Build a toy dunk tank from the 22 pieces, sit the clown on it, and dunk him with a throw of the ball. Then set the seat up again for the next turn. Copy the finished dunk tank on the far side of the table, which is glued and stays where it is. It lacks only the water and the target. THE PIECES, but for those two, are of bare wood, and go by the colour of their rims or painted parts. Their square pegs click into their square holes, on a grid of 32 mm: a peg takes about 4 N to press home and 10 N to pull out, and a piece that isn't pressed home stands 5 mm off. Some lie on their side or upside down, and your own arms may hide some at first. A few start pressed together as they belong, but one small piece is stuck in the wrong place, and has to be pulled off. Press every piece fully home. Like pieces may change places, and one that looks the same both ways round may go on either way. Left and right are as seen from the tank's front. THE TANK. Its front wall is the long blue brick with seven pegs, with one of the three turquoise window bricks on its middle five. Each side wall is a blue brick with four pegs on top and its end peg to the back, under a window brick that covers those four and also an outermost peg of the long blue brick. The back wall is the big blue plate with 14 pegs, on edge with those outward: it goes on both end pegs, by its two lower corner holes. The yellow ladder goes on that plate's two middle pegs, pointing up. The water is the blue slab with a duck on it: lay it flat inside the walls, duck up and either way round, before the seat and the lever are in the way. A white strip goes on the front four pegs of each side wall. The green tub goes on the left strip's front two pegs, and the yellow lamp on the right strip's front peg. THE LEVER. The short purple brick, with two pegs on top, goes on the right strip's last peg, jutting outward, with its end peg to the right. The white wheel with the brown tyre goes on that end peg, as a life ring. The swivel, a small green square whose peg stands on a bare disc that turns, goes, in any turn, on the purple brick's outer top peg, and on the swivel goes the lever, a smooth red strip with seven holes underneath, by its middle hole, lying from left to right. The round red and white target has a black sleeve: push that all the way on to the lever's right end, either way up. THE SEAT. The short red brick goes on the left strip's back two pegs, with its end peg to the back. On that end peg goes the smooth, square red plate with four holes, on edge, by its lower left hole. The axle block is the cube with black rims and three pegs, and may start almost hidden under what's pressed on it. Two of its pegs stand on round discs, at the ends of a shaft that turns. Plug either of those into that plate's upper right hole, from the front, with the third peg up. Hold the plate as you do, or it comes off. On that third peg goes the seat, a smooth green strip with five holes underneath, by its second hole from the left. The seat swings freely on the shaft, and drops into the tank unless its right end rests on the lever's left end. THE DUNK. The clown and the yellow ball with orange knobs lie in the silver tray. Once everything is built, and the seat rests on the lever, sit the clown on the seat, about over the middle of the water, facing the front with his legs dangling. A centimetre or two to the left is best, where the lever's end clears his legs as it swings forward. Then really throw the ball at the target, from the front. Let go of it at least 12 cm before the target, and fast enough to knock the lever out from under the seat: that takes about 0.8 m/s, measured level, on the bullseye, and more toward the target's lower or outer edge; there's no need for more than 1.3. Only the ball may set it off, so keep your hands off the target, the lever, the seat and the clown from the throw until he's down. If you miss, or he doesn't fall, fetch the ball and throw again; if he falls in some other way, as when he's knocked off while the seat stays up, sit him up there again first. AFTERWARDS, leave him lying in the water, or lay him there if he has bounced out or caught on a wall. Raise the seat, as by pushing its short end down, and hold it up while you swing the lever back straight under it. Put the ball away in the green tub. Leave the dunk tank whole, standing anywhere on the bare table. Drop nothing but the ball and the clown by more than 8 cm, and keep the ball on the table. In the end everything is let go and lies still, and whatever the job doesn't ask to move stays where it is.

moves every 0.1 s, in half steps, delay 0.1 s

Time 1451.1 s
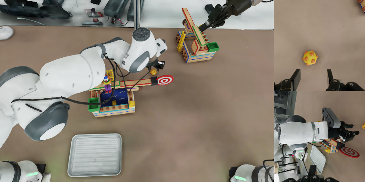C563 R566622379423558473551581531000e625563281 L528703387524595520594482472050e431607292

L480514515498496508500
L480514515498496508500
L480514515500496509500
L479516516501496507500
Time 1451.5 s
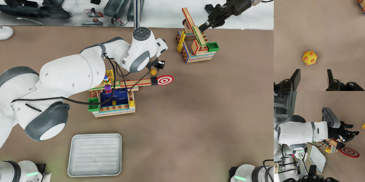C563 R566622379423558473551581531000e625563281 L528703386524595520594482471050e431607292

L479516516501496507500
L479516516501496507500
L479516516501496507500
L479516516501496507500
L477536524500494509500
L481554531500494509500
L489570537499496506500
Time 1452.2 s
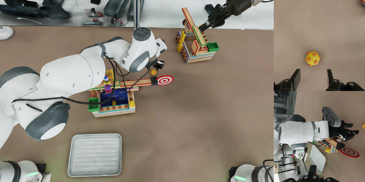C563 R566622379423558473551581531000e625563281 L526705388521595521595485472050e431608293

L495574538
L498570537
L500546527
L506536520
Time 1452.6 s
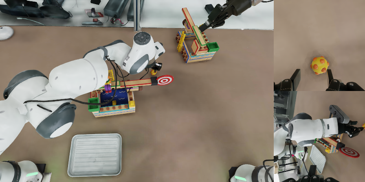C563 R566622379423558473551581531000e625563281 L524715392519596521595487473050e432617296

L506526514
L507524512
L505524513
L503522512
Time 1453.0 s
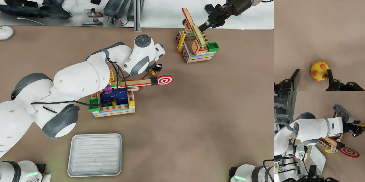C563 R566622379423558473551581531000e625563281 L526719393519596521595487473050e433623297

L501522512
L499524511
L499524511
L496526509
